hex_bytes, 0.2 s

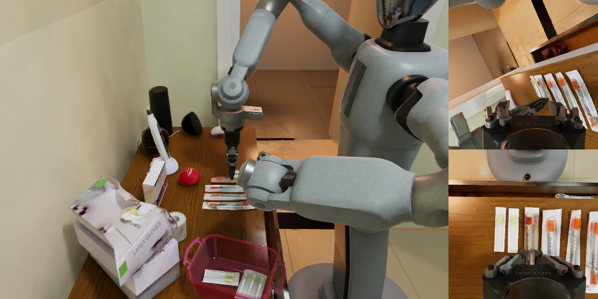R 26 642 907, 1 100 -1, -2 -1 -100, 12. L 87 533 776, 1 50 87, -43 79 -45, 69. Camera 665, 0 51 86, 100 0 0

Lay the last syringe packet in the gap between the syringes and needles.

7FA7FB8218067F9801FFF800800800800800800507
